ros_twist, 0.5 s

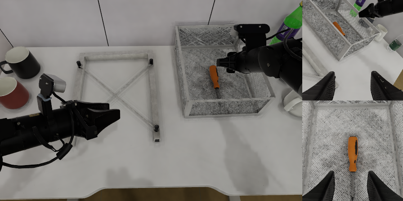R 438 -250 179, 63 1 -78, 1 -100 -1, 36. L 247 88 247, 46 -79 -40, -63 -61 48, 41. Camera 20 4 643, 54 -1 -84, -3 -100 0

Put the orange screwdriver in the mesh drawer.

finished: true
